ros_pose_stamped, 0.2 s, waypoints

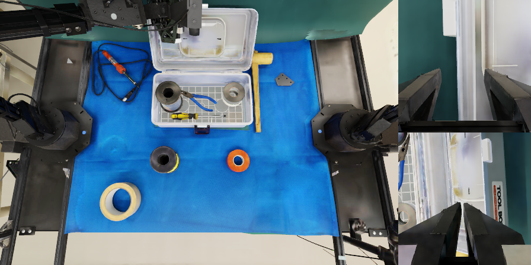R 289 -73 303, 2 50 -87, 100 -6 -1, 0. L 326 55 189, 64 -44 -63, -70 1 -71, 35. Camera -139 10 680, 21 0 -98, 1 -100 0
right_pose: {position: {x: 0.2893, y: -0.0730, z: 0.3026}, orientation: {x: -0.704, y: -0.662, z: -0.185, w: 0.181}}
right_gripper: {position: 0.0000}
left_pose: {position: {x: 0.3258, y: 0.0551, z: 0.1892}, orientation: {x: -0.571, y: 0.701, z: -0.411, w: 0.120}}
left_gripper: {position: 0.0347}

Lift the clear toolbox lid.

right_pose: {position: {x: 0.2893, y: -0.0730, z: 0.3026}, orientation: {x: -0.704, y: -0.661, z: -0.185, w: 0.181}}
left_pose: {position: {x: 0.3258, y: 0.0533, z: 0.1933}, orientation: {x: -0.570, y: 0.699, z: -0.415, w: 0.118}}
left_gripper: {position: 0.0295}
